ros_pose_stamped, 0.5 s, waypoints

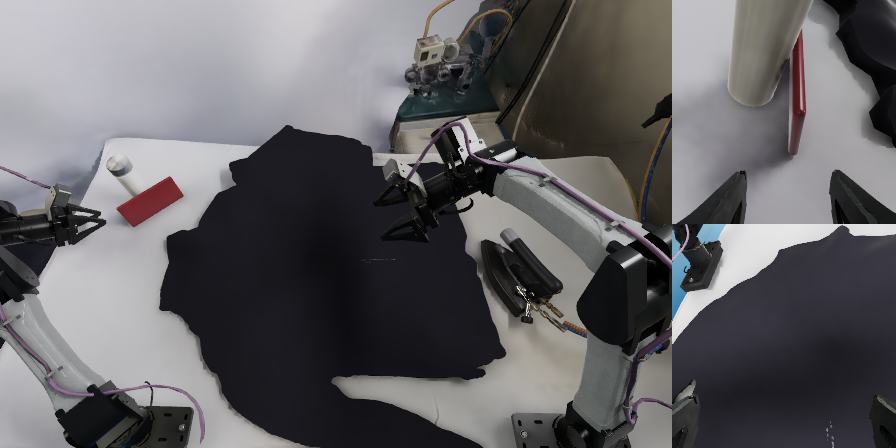R 353 -59 221, -20 85 -49, 96 8 -27, 88. L 437 616 67, 49 -72 -48, -68 -67 30, 43. Camera -6 19 816, 50 2 -86, 2 -100 -1
right_pose: {position: {x: 0.3528, y: -0.0594, z: 0.2212}, orientation: {x: -0.633, y: -0.585, z: -0.247, w: 0.442}}
right_gripper: {position: 0.0883}
left_pose: {position: {x: 0.4373, y: 0.6160, z: 0.0667}, orientation: {x: 0.820, y: -0.261, z: 0.401, w: 0.314}}
left_gripper: {position: 0.0426}

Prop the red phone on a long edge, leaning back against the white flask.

right_pose: {position: {x: 0.3527, y: -0.0595, z: 0.2211}, orientation: {x: -0.634, y: -0.585, z: -0.247, w: 0.442}}
right_gripper: {position: 0.0895}
left_pose: {position: {x: 0.4285, y: 0.6180, z: 0.0788}, orientation: {x: 0.816, y: -0.269, z: 0.398, w: 0.322}}
left_gripper: {position: 0.0433}
